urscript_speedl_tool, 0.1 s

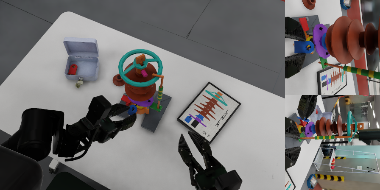R 126 749 251, -35 21 92, 94 0 35, 19. L -41 842 367, 60 56 58, 69 0 -72, 27. Camera 954, 0 89 46, 100 0 0

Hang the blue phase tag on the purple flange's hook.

speedl(in_tool([0.000, 0.000, 0.000, 0.00, 0.00, 0.00]), a=5) # right
rq_move(205) # right
speedl(in_tool([0.004, -0.010, 0.021, 0.00, 0.00, 0.00]), a=5) # left
rq_move(212) # left
